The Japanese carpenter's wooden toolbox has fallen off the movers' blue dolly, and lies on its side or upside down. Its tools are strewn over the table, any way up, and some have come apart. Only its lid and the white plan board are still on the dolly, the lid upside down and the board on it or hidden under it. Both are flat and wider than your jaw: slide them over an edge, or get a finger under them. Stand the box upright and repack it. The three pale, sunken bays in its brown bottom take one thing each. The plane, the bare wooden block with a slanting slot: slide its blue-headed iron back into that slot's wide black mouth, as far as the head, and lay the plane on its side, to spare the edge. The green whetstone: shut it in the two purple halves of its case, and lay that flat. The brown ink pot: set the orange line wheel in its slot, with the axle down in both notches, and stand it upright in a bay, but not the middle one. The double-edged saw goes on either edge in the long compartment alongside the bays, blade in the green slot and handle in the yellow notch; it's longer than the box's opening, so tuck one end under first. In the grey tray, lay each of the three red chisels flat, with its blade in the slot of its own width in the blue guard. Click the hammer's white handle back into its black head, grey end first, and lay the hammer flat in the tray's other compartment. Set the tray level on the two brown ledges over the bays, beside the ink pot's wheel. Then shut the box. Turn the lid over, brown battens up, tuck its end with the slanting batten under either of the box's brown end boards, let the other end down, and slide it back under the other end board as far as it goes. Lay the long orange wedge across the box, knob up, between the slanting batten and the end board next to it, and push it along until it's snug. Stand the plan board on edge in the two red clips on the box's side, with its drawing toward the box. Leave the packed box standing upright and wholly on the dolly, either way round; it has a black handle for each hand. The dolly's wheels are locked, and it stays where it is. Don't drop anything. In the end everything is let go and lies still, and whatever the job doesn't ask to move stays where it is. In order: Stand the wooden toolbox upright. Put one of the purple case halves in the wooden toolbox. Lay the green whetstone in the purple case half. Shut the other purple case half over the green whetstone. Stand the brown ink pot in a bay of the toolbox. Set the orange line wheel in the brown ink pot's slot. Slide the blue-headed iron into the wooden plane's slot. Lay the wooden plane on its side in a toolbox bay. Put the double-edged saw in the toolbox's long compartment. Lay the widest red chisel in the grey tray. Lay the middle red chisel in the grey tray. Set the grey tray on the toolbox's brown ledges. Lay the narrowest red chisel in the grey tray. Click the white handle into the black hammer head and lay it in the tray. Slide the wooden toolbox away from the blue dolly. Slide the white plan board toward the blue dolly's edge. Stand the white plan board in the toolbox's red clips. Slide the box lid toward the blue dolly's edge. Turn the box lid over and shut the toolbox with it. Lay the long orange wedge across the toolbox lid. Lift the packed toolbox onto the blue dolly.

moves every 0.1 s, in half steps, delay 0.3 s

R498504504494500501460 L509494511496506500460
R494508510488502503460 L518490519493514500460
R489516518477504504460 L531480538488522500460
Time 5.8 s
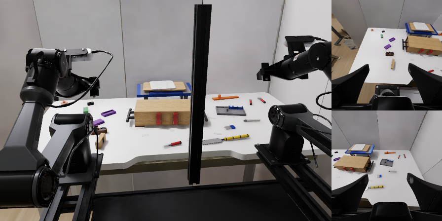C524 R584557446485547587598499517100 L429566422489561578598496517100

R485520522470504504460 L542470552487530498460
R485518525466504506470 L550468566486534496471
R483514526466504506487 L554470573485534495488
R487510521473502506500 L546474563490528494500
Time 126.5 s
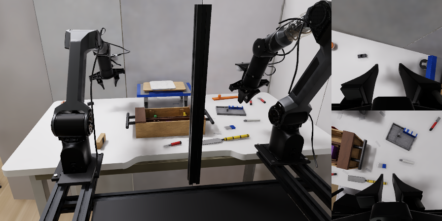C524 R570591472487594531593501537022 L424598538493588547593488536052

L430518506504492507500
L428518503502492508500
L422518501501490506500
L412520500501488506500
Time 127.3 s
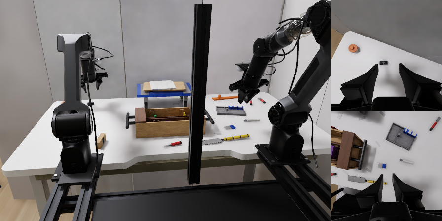C524 R570591472487594531593501537022 L402602537484588545588492547052

L430520494501492506500
L430518494502494508500
L431518496502494508500
L434518499502494508500
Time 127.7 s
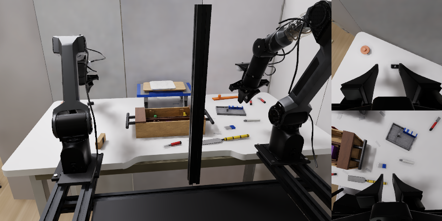C524 R570591472487594531593501537022 L390605535480588543585494553052

L436518498502494508500
L456512500501496506500
L463512503501498506500
L467510503
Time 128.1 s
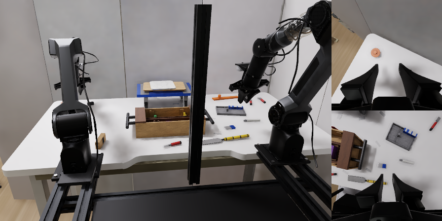C524 R570591472487594531593501537022 L381607533475588541583497556052

L468512500500498504500
L467514498
L469514499
L471514498500498504500
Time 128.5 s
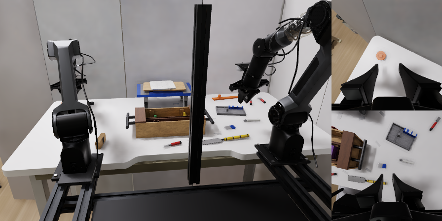C524 R570591472487594531593501537022 L376608533473587541582498558052

L473514497
L475512496
L478510499
L484508500
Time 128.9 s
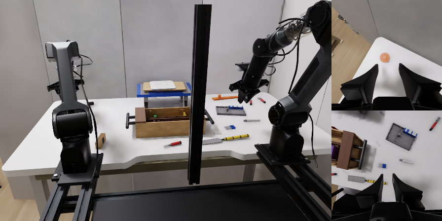C524 R570591472487594531593501537022 L373609533471587540581499558052

L488508503
L490506503
L490506503
L490506503
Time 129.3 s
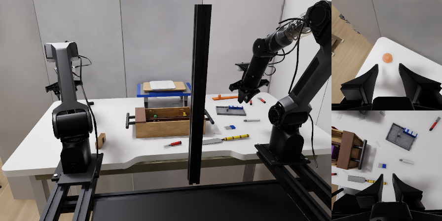C524 R570591472487594531593501537022 L371610532471587540581500559052

L492506502
L495502503
hold
hold
hold
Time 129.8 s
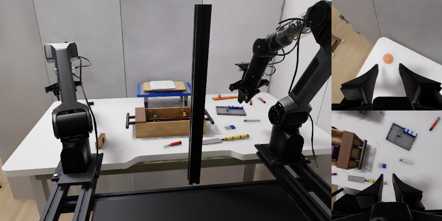C524 R570591472487594531593501537022 L370611532471587540581500559052

hold
L494514506498502501500
L489524513
L487530514499504503500
L492522507
L494518506
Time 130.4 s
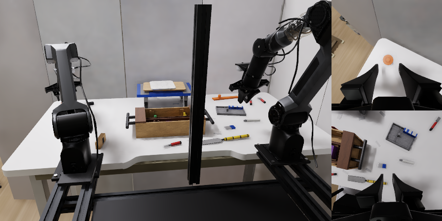C524 R570591472487594531593501537022 L370612533470586541581500558052

L494512510
L493510511
L493512508
L494514506
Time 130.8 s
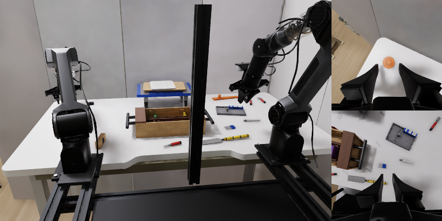C524 R570591472487594531593501537022 L368616534470586541582502557052

L495514507
L497510506
L499504503
hold
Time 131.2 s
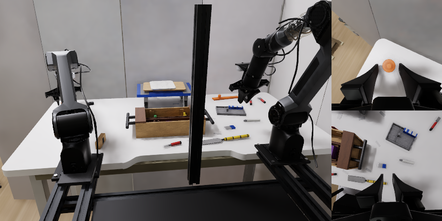C524 R570591472487594531593501537022 L367619536470586541582502557052

hold
hold
L500498500499500498460
L500498500499500498460
L501500497499500498463
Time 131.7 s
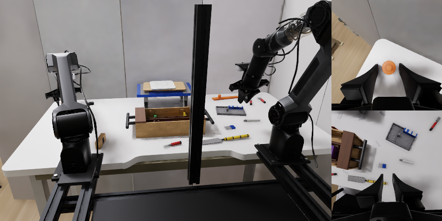C524 R570591472487594531593501537022 L367620537470586541582502557052

L502504496498498497468
L504504495498498497468
L502504496499500498468
hold
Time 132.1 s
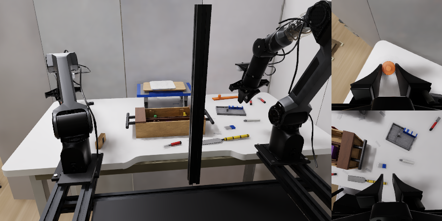C524 R570591472487594531593501537022 L367619537469586542582502557032

hold
hold
hold
R493498500501496502500 L504478500
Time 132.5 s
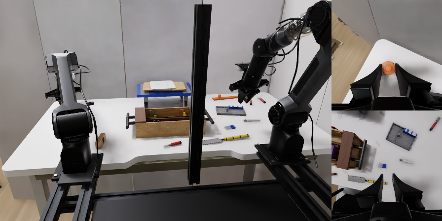C524 R570591472487594531593501537022 L367619537470586541582501557032

R487496501500494504500 L507454500
R476494502500492507500 L528438493503510505490
R471490505501492509500 L547426489506520510490
R476490507500494507500 L541442495507518512490
R473490509500492507500 L551448500511524515490
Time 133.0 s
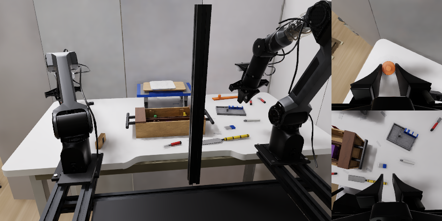C524 R570591472486594531592501539022 L367617536470587540582502557032

R468488509500490507500 L561452494513530518490
R469488506500492507500 L558456492511530519490
R469488506498492508500 L562450492514532520490
R466488506499490510500 L567446491515534521490
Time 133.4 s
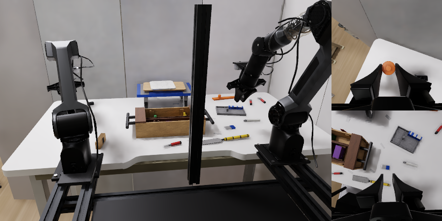C524 R566589473481593530591505541022 L375609532471585545587504548032

R469490506498490508500 L560450493513530518490
R468488505498490508500 L565448492514532520490
R466488506499490510500 L570446489514534520490
R469488506498490508500 L564452491513532518490
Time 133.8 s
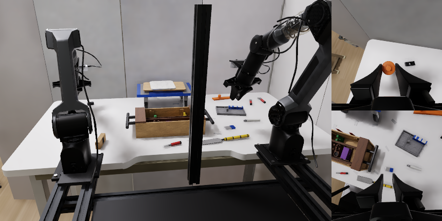C524 R562588474476592529589509545022 L385604529473580553594510534032

R466488506498490508500 L567450491514534520490
R465488507499490510500 L570448489514534520490
R468488505499490510500 L564452491513530518490
R468488505499490510500 L567450489513532518490
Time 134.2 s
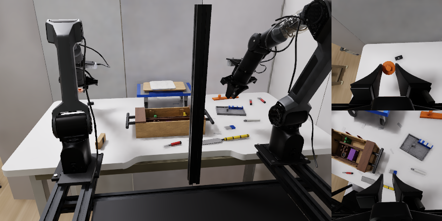C524 R557587475470591528586513549022 L395597525476575561597517518032

R466486506499490510500 L573448486513534518490
R468488505498490508500 L567454489513530515490
R466488506498490508500 L569454488513532518490
R464488505499490510500 L573452483511534519490
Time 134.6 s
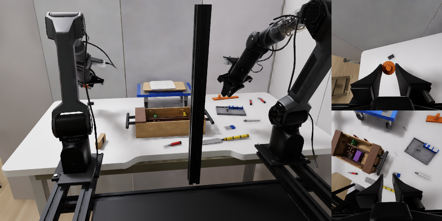C524 R553585476465590526583517552022 L405591522480570568597525502032

R468488505498490508500 L564456483510530517490
R467486503498490508500 L568452486513532518490
R465486504499490510500 L573450486514534517490
R467488503499490510500 L569452488516532516490
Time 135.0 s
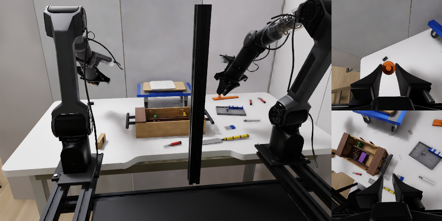C524 R549584477460588524580521556022 L415585518486566574593534488032

R465488504499490510500 L573454486516534516490
R464486505499488510500 L580456482516536516490
R468486505498490508500 L571464482512532514490
R465486504499488510500 L575470482514534513490
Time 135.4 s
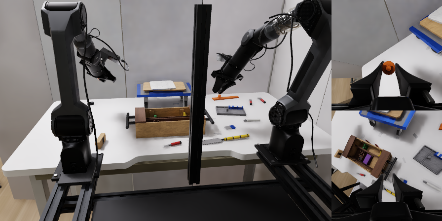C524 R544582478455586522577525559022 L425579515494560579587543474032

R461486504497488511500 L582476478518538511490
R467488503499490510500 L571482482516532507490
R465486504499490510500 L574486480517534506490
R463484503499488510500 L579488477519536505490
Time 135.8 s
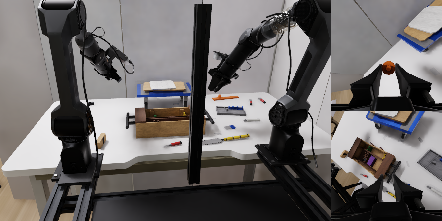C524 R540581479450584519573529562022 L436575512504556583577551463032

R467486503498490508500 L570490480518532503490
R467486503499490510500 L574490480518534503490
R464484502499488510500 L579492477520536502490
R469486502499490510500 L570492480517530502490
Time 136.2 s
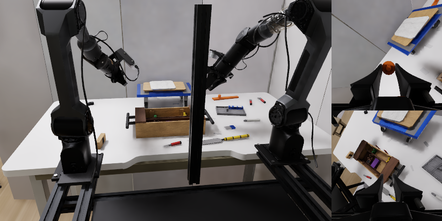C524 R535579480445582517569532565022 L447575507517550585567557453032

R464484502499488510500 L575494477518534503490
R462484501497488511500 L580498474518538503490
R466486501499490510500 L569500479515532503490
R466486501499490510500 L574502476515534503490
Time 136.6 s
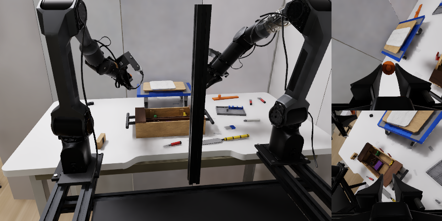C524 R531578481441580515565535568022 L458575504531543585558562447032

R463484503500488512500 L581504472516538504490
R469484502499488510500 L569504476513532502490
R466484501499488510500 L574504473515534503490
R462484501497488511500 L581506469515538503490
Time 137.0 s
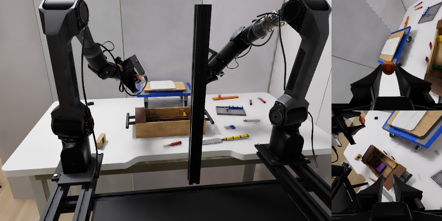C524 R527576482437577512560538570022 L468575500545537581547568443032

R468486500499490510500 L570506473514532504490
R465484499499490510500 L573506471515534503490
R463482500500488512500 L577504469515536503490
R468484500499488510500 L569504472513532502490
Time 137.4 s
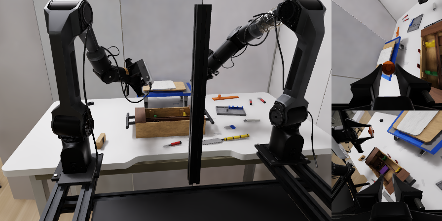C524 R522575483433574508555541573022 L479575496558532575534573442032

R469484499499490510500 L564500475513530502490
R471486498498490508500 L560496479514528501490
R472486500500490507500 L557496483513526499490
R476488498500492507500 L551496484511522498490
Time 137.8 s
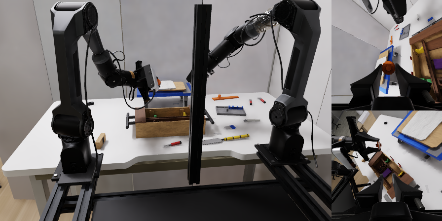C524 R518573484430571505550544575022 L489577492569530566523578441032

R482490497500494507500 L535494489506516499490
R484490496499494505500 L531494489506514499490
R485490497499494505500 L529494490506514499490
R485490497499494505500 L532496491506514499490
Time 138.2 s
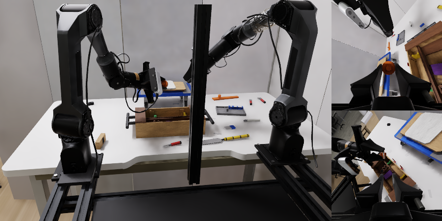C524 R515572484428569503547545576022 L496578489576527559515581444032

R485490497500494504500 L530496492506514499490
R485490497500494504500 L529496490506512499490
R485490497500494504500 L529496490506512499490
R485490497499494505500 L526496492505510497490
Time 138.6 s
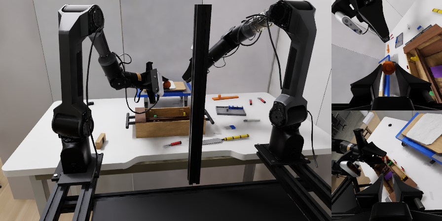C524 R514572484427568502545546576022 L499578488579526556511583445032

R488492495499494505500 L520494495502508496490
R490492494500496504500 L514494496502506496490
R491492496 L512494497501506497490
R493492495 L511494496501506497490
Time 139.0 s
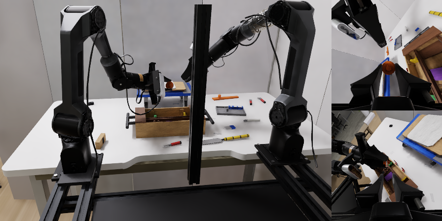C524 R513572485426567501544547577022 L502578487581526553509584446032

R494494497 L511494496
R496496498 L508496498
R497496499 L506496499
L504498500
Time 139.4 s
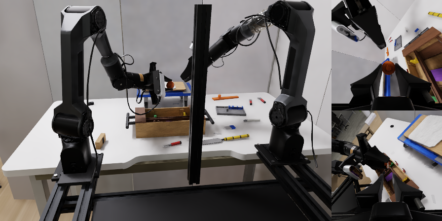C524 R512571484425567501543547577022 L502578487581525552508584447032

hold
hold
hold
hold
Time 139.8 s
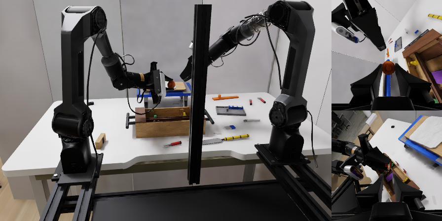C524 R512571484425566501542547577022 L503577487582524551508584446032

R487512505497498499500
R477520509
R474524511
R483518510
R485514511
R487512510
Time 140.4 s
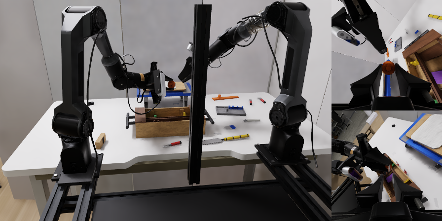C524 R509573484425566498541549577022 L503577487582524551509584446032

R486512508
R486512508
R487514510
R487514510
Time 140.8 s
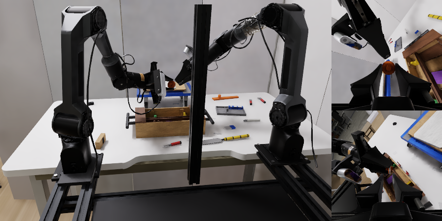C524 R507575484425566497540549577022 L503577487582524551509584446032

R489512509
R493508508
R498504508
R501502509
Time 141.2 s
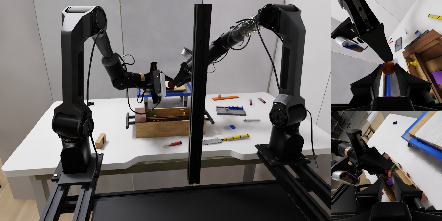C524 R504577484425566497540549577022 L503577487582524551509584446032

R500502507
R501502506
hold
hold
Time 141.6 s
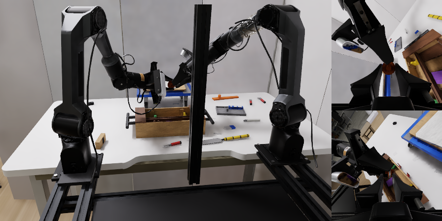C524 R504578485425566497540549577022 L503577487582524551508584446032

R500500500500500500477
R500500500500500500477
R499500498498498501492
R499500498500498500493
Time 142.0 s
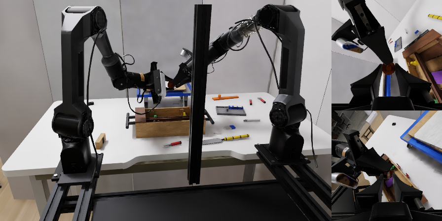C524 R504578486425566499541548577015 L503577487582524551509584446032

R499500498500498500493
R499500498500498500493
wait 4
L499500498500500500514
L501500497500500500512
L499500498500500500509
L498500501
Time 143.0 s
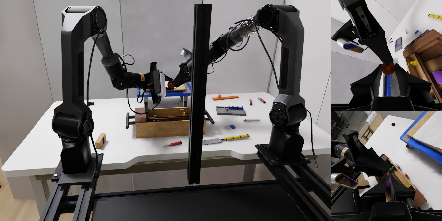C524 R504578486425566499541548577007 L503578487582524551509584446033

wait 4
L487498494
L477496488
L472494484
L475490485
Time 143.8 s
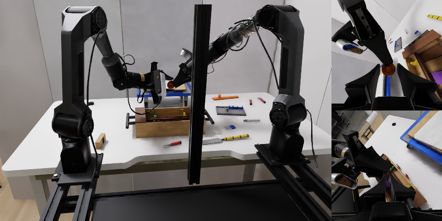C524 R504578486425566498541548578007 L504578486583524551508584446043

L480490486
L483492487
L484494488
L484494488
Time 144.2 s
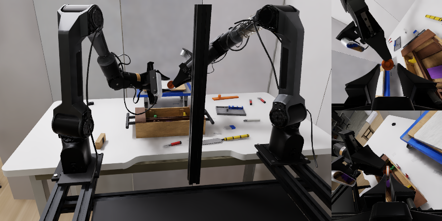C524 R504578486425566498541548578007 L500577484582525551508584446043

L484492488
L490494490
L494496494
L498496497
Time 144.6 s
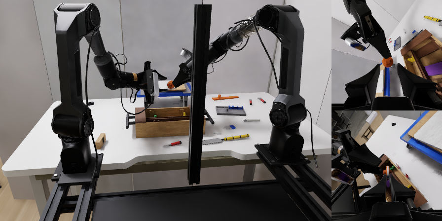C524 R504578486425566498541548578007 L497576483582525551508584446043

L498498497
L498498497
L498496497
hold
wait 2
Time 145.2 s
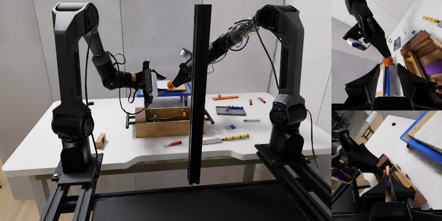C524 R504578486425566498541548578007 L496576482582525551508584446043

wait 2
L494502497497492502500
L487502494496486505500
L474506492490474506500
L467510491486468508500
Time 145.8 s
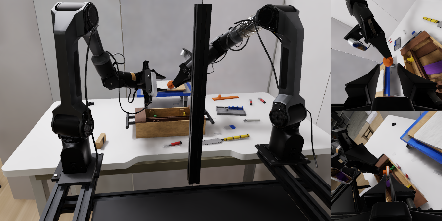C524 R504578486425566498541548578007 L496575482583524551509584446043

R499502498503494498493 L457514490479460508500
R498502497507488496493 L449516488476458507500
R494504494514480492493 L445520485471456503500
R492508493520472486493 L444522484467458498500
